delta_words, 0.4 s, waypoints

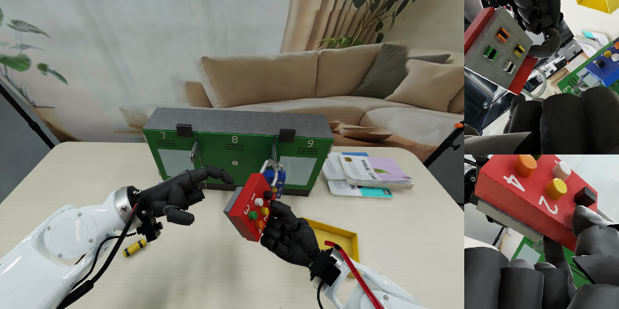R 61 350 218, -35 -77 53, 75 -57 -34, 22, tips -4 -136 189, -3 -165 188, -20 -127 109, -5 -129 101, 11 -124 92. L -37 339 201, 88 -5 -48, 48 17 86, 93, tips -62 75 188, -55 183 194, -34 122 110, -15 126 104, -3 128 97. Camera 613, -1 70 71, 100 1 0

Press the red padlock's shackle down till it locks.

R left 1 down 11 away 5 tipnear 1 ccw 2 tipright 13 close 22t500500500 L right 5 up 2 away 27 tipaway 9 cw 2 tipleft 15 open 2t500500500i500500500
